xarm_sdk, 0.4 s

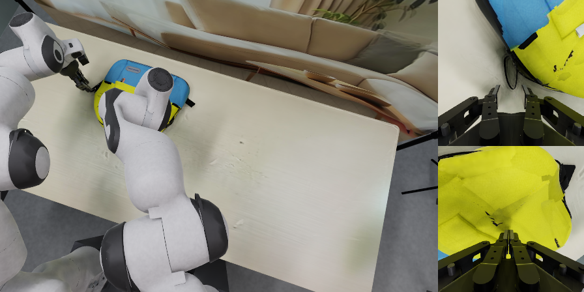R 607 214 86, 2 46 -89, -69 65 32, 1. L 639 469 48, -8 -11 -99, -68 -72 14, 33. Camera 324 -178 1003, 23 7 -97, 28 -96 0
right.set_servo_cartesian([606.6, 214.2, 85.8, 160.2, 19.2, -139.8])
right.set_gripper_position(13)
left.set_servo_cartesian([639.4, 468.9, 47.7, 171.9, -1.0, -43.4])
left.set_gripper_position(331)

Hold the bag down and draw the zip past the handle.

right.set_servo_cartesian([611.5, 217.1, 81.8, 161.0, 20.9, -139.0])
right.set_gripper_position(2)
left.set_servo_cartesian([638.2, 468.8, 28.4, 172.1, -0.8, -45.2])
left.set_gripper_position(328)
